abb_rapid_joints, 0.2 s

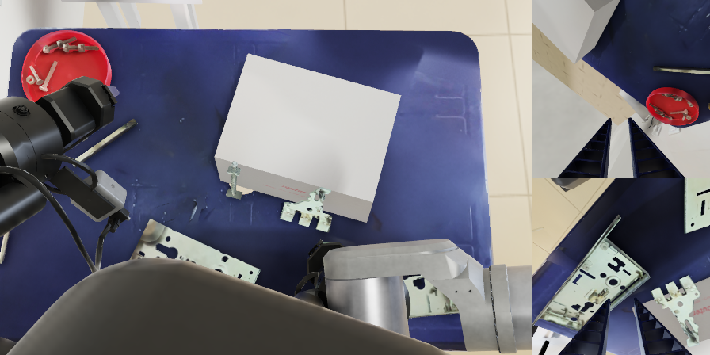R joints -74 -41 101 -125 -39 74 -132, 243 -92 57, 15 2 -99, 39 92 8, 32. L joints -57 91 -92 -143 4 53 115, 336 246 172, 59 -14 -80, -55 65 -52, 24. Camera 137 -16 906, 22 7 -97, 31 -95 0
T_ROB_R: MoveAbsJ [-73.6,-41.1,100.9,-124.6,-39.3,74.2,-132.2], vmax, fine, tool0;
T_ROB_R: g_MoveTo 31.7;
T_ROB_L: MoveAbsJ [-56.9,90.8,-91.8,-143.4,3.8,53.0,115.1], vmax, fine, tool0;
T_ROB_L: g_MoveTo 23.7;

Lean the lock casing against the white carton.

T_ROB_R: MoveAbsJ [-69.4,-48.9,98.4,-127.6,-40.3,70.9,-130.3], vmax, fine, tool0;
T_ROB_R: g_MoveTo 30.3;
T_ROB_L: g_MoveTo 23.8;
